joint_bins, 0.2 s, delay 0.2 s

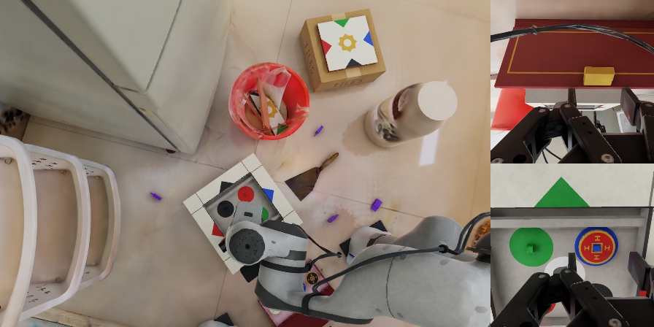R joints 36 -2 16 -146 1 144 46, 280 51 124, 0 0 -100, -10 100 0, 56. L joints -28 -43 -106 -138 -1 109 -127, -105 -18 130, 82 10 -56, -12 99 0, 48. Camera 373 42 1100, 8 -11 -99, -49 -87 5

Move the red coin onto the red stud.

128 128 128 128 128 128 128 162 128 128 128 128 128 128 128 139
